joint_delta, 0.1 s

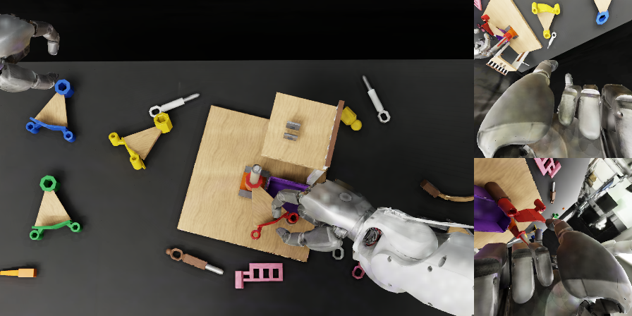R joints 78 -48 -27 100 -76 -27 6, 336 -37 112, -20 67 -71, -98 -20 8, 18, tips -47 -81 194, -43 -105 193, -26 -77 96, -8 -80 90, 10 -86 79. L joints 111 -60 -26 73 -80 14 8, 565 331 251, 3 -26 -96, 99 12 0, 30, tips -48 76 194, -46 114 194, -25 79 99, -6 81 93, 14 87 84. Camera 260 33 1030, 20 0 -98, 2 -100 0

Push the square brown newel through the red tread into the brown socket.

R537448505543506530503502t500499500i500501500l500500500 L500500500500500500500502t500500500i500500500m500500500
